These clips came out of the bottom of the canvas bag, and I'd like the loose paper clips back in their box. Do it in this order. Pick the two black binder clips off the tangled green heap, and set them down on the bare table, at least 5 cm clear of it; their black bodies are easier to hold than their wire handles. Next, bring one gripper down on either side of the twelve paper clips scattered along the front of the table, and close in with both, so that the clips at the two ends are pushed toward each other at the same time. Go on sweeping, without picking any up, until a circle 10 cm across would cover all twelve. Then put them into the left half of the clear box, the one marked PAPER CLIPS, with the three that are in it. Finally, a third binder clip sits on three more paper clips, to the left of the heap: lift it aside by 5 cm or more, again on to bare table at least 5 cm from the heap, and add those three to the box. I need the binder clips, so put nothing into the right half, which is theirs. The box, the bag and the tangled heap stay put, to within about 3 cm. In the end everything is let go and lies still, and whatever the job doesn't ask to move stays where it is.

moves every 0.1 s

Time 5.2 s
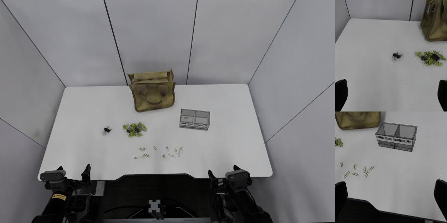C559 R551696299477550583597510520100 L409689302495552586600498506100

L503492516491503500491
L506484531483507501491
L512480553476510502486
L518481568473513503489
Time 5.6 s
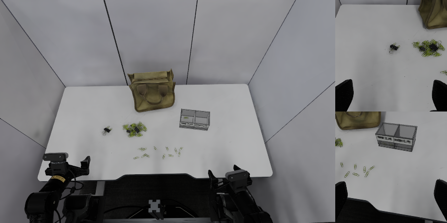C559 R551696299477550583597510520099 L411685313500570572600500499085

L523494575474513503486
L527506577476512503491
L527521573478510504489
L529529569480510504492
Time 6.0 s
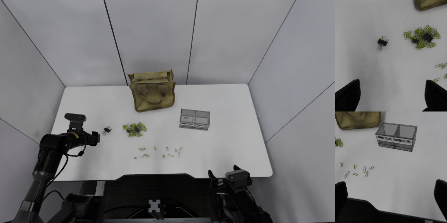C559 R551696299477550583597510520099 L418689338505589546599501486069

L532539563481510504489
L533545558482510504493
L533551551484510504491
L533556546485510504493
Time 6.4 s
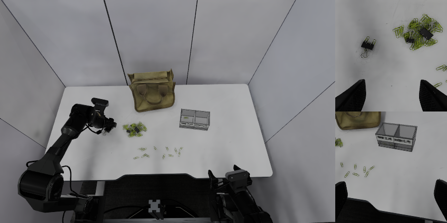C559 R551696299477550583597510520099 L428707356504597523597501475057

L533561538485509505491
L533565533486509505494
L530563525487508504493
L527559521489508504495
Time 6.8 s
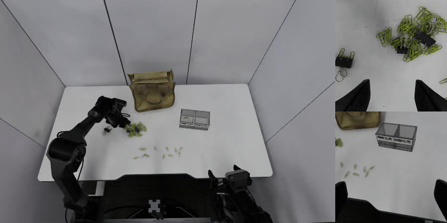C559 R551696299477550583597510520099 L438730366500600504594501467048

L521544515492506503495
L516532511495505502500
L510516507498503501500
L505505504
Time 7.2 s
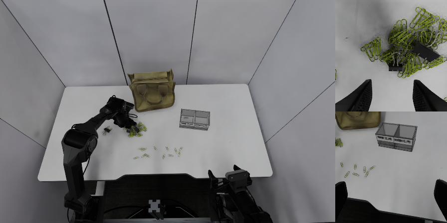C559 R551696299477550583597510520099 L442741369498600497593500463044

L503500502
L503499502
L503499502
L503499502
L502499501
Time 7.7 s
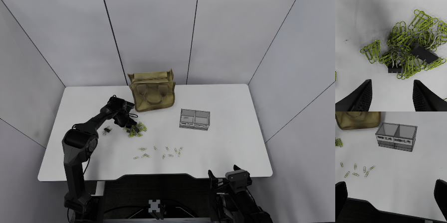C559 R551696299477550583597510520099 L443740369498600498593501462044

hold
hold
hold
L501511499499500500492
L501521498499500500492
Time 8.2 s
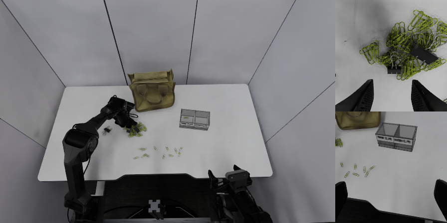C559 R551696299477550583597510520099 L443742369498600497592501462039

L502525499500499500494
L501525498
L500522498
L500519498
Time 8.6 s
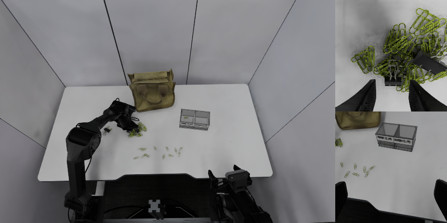C559 R551696299477550583597510520099 L444749369498600497592501461036

L500512498
L499507498
L499503498
L499502498
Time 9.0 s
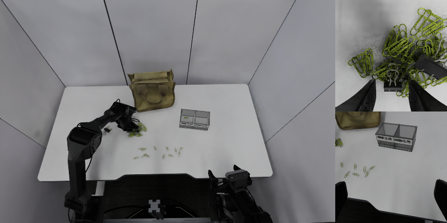C559 R551696299477550583597510520099 L444751369498600498592501461036

L499502498
L499502498
L499502498
L499501498
hold
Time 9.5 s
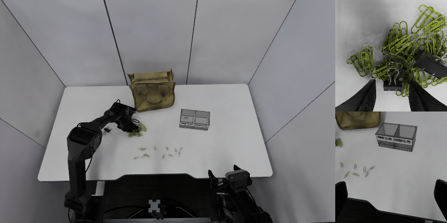C559 R551696299477550583597510520099 L444752368498600497593501462036

hold
hold
hold
L500499501500500500477
L500499501500500500477
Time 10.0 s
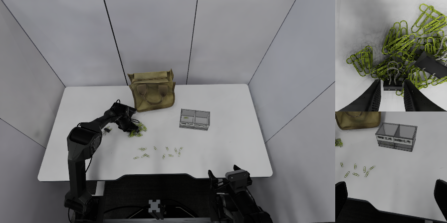C559 R551696299477550583597510520099 L443752368498600497593501462022

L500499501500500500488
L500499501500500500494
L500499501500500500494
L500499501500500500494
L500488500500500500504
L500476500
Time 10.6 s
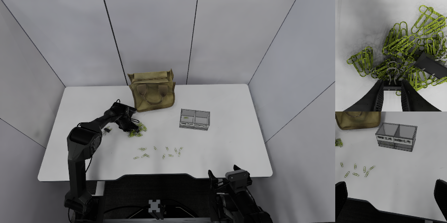C559 R551696299477550583597510520099 L444751369498600497593501462019

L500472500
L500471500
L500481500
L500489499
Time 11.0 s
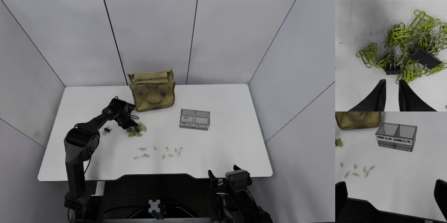C559 R551696299477550583597510520099 L444744369498600497593501462013

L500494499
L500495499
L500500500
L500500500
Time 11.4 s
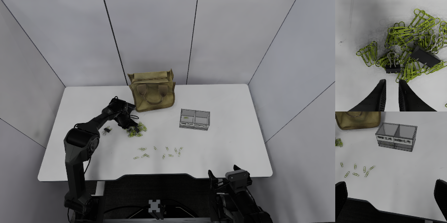C559 R551696299477550583597510520099 L443744369498600497593501462013

hold
hold
L501504501500498500514
L502508503500496500513
L502513504500495500515
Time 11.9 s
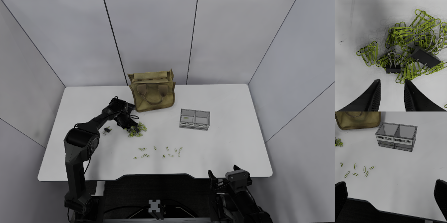C559 R551696299477550583597510520099 L443744369498600497593501464027

L503517504500495500509
L503522503500497500505
L502524502
L502519501
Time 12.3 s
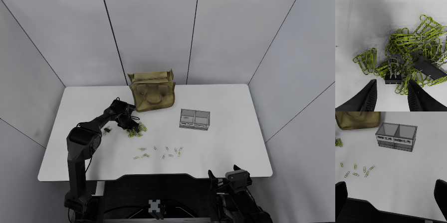C559 R551696299477550583597510520099 L444749370498600498595501468034

L501513499
L500509498
L500507498
L500507498
L500507497
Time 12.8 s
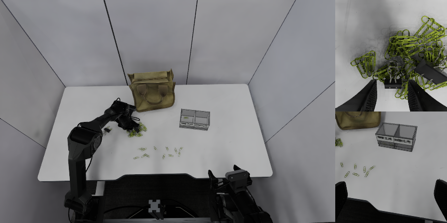C559 R551696299477550583597510520099 L444750370498600498595501468034

L500506497
L500504498
hold
hold
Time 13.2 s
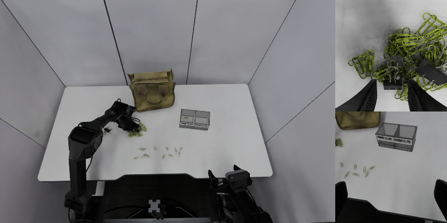C559 R551696299477550583597510520099 L444751370498600497595501468034

hold
hold
L500500500500500500478
L500500500500500500478
L500500500500500500488
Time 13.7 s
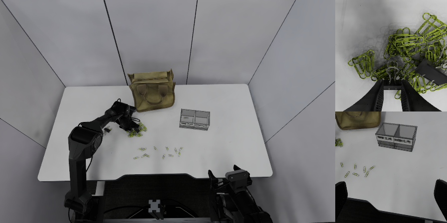C559 R551696299477550583597510520099 L444751370498600497595501468019

L500500500500500500493
L500500500500500500493
L500500500500500500493
L500488500
L500476500
L500472500
L500469501
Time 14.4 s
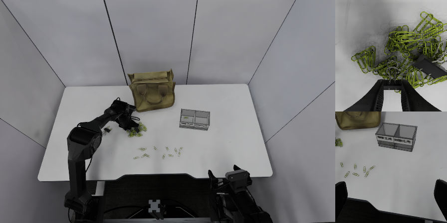C559 R551696299477550583597510520099 L444748370498600496595501468019

L501477502
L501485501
L500490501
L500491501
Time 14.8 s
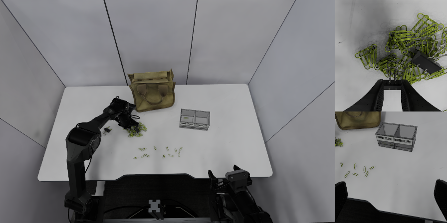C559 R551696299477550583597510520099 L444745370498600496595501468019

L500491501
L500491502
L501492502
L500495501
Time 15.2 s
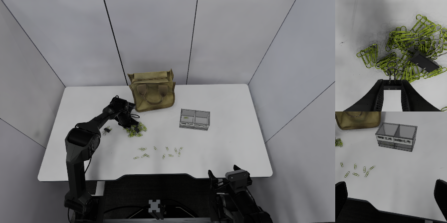C559 R551696299477550583597510520099 L444743370498600497595501468019

L500498500
hold
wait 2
L482500500
L464500500
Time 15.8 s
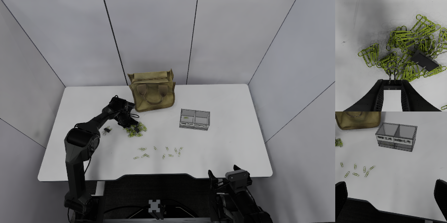C559 R551696299477550583597510520099 L442742370498600497595501467019

L441501499
L426502500
L422503500
L422503500
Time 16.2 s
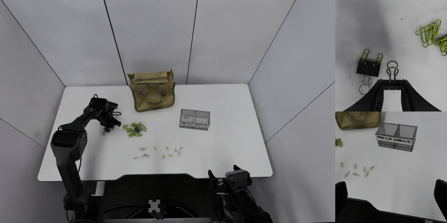C559 R551696299477550583597510521099 L418742369498600496595501468019

L423502500
L423502500
L431510500
L440517501
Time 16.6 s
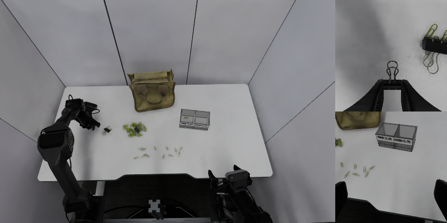C559 R551696299477550583597510521099 L393742368498600496595500468019

L464529502
L484537502
L497533503
L501528501
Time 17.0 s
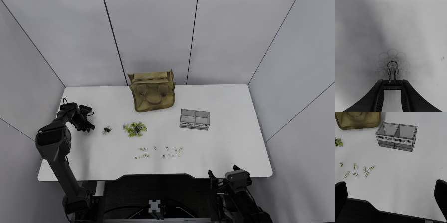C559 R551696299477550583597510521099 L386751369498600497595501467019

L501518499
L501512499
L501509498
L501509498
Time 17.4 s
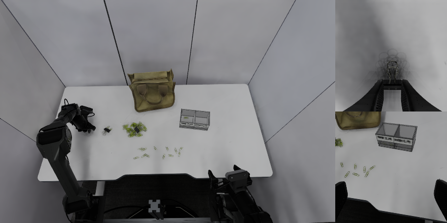C559 R551696299477550583597510521099 L386752369498600498595501467019

L501509498
L501508498
L501507498
L500504499
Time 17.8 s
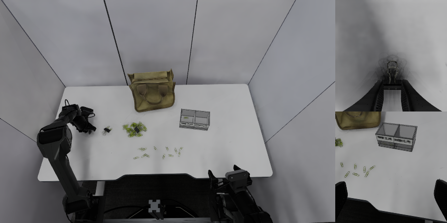C559 R551696299477550583597510521099 L387754369499600497595500468019

hold
hold
hold
hold
L500500500500500500514
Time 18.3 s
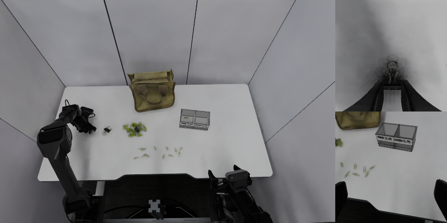C559 R551696299477550583597510521099 L387754369499600497595500468021

L500500500500500500514
L500500500500500500510
hold
hold
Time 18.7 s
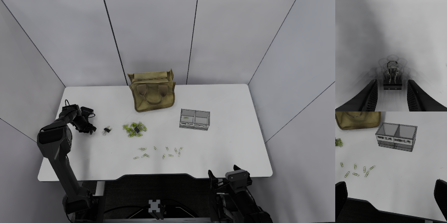C559 R551696299477550583597510521099 L387754369499600497595500468032

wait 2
L500482499
L501465499
L525461500501506500505
L548463502501512500505
L569475503501517500507
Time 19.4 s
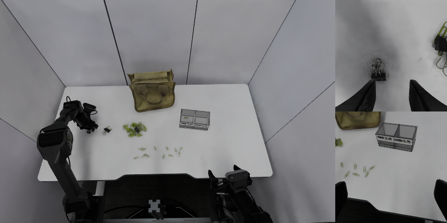C559 R551696299477550583597510521099 L395745370499600498592500460037

L580485500500519500505
L582490499500519501508
L581491498500519501506
L580490499500518501508
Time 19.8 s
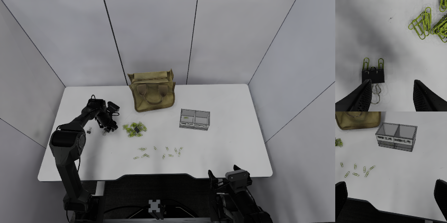C559 R551696299477550583597510521099 L424743370500600498580499440046

L580490501500518501506
L574492501500517501507
L569494499500516501505
L551495499500512502500
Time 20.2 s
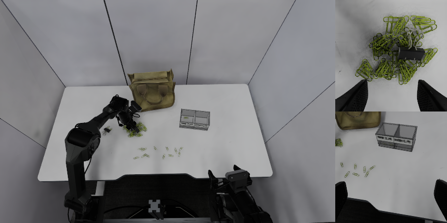C559 R551696299477550583597510521099 L449741370500600499566499425054

L536495499500509502500
L517496500499504502500
L506497500
L500497501
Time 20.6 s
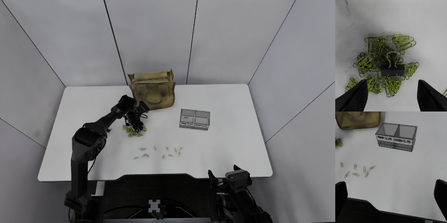C559 R551696299477550583597510521099 L456741370499600498562499421054

L499497500
L499496501
L499497501
L500497500
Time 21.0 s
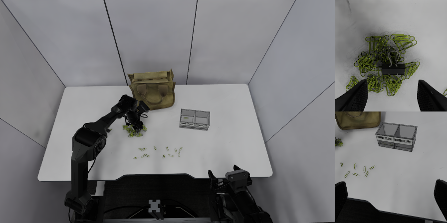C559 R551696299477550583597510521099 L456741370498600498562500421054

hold
hold
hold
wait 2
L500510500501500500495
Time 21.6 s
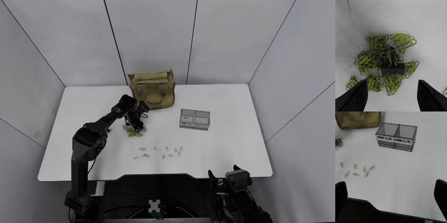C559 R551696299477550583597510521099 L456741370498600498562500421054

L500521500501500500495
L500526499500500500495
L501527500
L501523500
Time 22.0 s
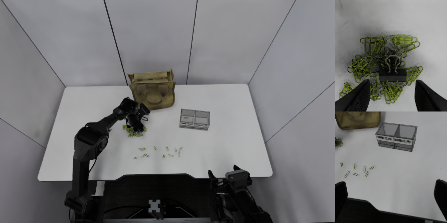C559 R551696299477550583597510521099 L456747370497600497562500421049

L501519500
L500513500
L500508500
L500505500
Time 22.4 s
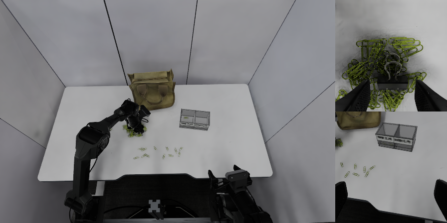C559 R551696299477550583597510521099 L456750370497600498562500421049

L500504500
L500504500
L500503499
L499502499
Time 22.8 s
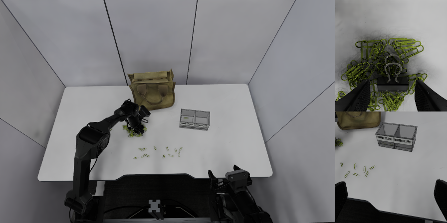C559 R551696299477550583597510521099 L456751370498600498562500421049

hold
hold
hold
hold
L500499500501500500477
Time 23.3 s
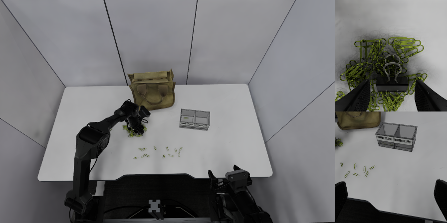C559 R551696299477550583597510521099 L456752370497600498562500421043

L500499501501500500477
L500499501500500500488
L500498501500500500494
L500498501500500500494
L500499501500500500494
L500487501500500500504
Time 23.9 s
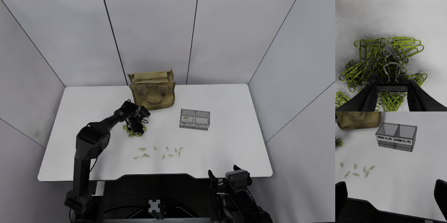C559 R551696299477550583597510521099 L456752370498600498562500421032

L500475501
L500471500
L500471499
L500481499
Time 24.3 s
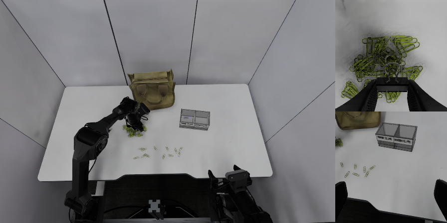C559 R551696299477550583597510521099 L456745370498600498562500422032

L500489499
L500494499
L500495499
L501495500
L501495500
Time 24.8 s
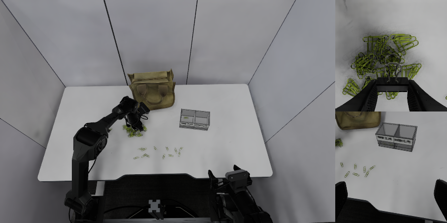C559 R551696299477550583597510521099 L456743370497600498562500422032

L501496500
L500497500
L500499499
hold
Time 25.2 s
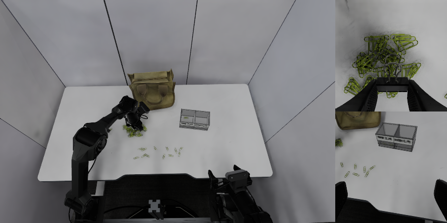C559 R551696299477550583597510521099 L456742370498600498562500422032

hold
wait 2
L481501494
L463502489
L441503485
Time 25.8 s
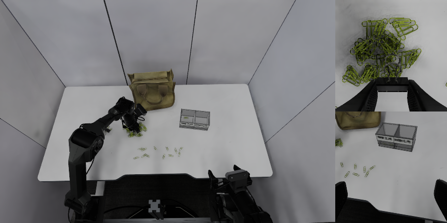C559 R551696299477550583597510521099 L449742366497600497561499421033

L426503485
L421502483
L420502482
L421502482
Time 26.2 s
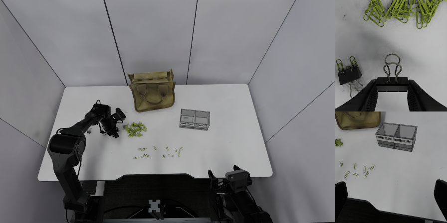C559 R551696299477550583597510521099 L423742359497600497562499421033

L422502481
L422502480
L422502480
L427507481
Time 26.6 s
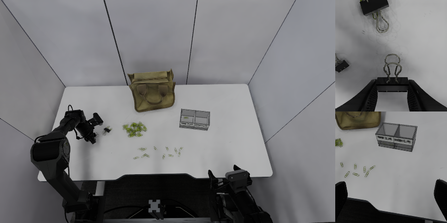C559 R551696299477550583597510521099 L396742352498600497562499422033

L433513482
L457525489
L479536495
L495536498
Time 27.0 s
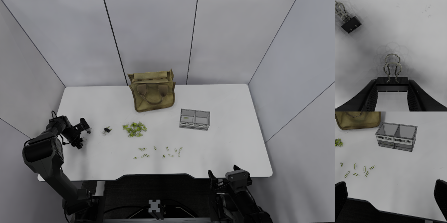C559 R551696299477550583597510521099 L382748349498600499561500421033

L500530498
L500518499
L500511499
L500508498
